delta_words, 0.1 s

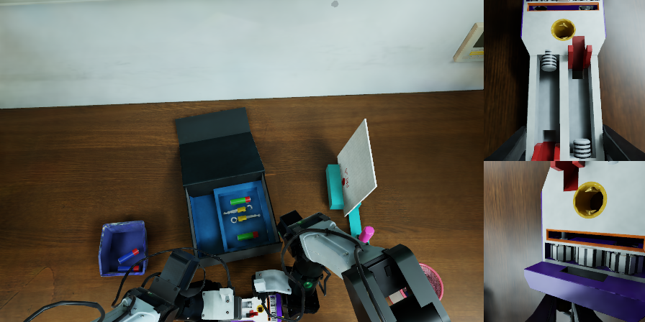R 89 917 113, -22 84 -50, -1 51 86, 10. L -49 921 123, 64 77 1, 2 -1 -100, 44. Camera 941, -1 88 47, 100 1 0

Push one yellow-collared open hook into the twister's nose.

R right 0 tipaway 0 close 10 L close 14
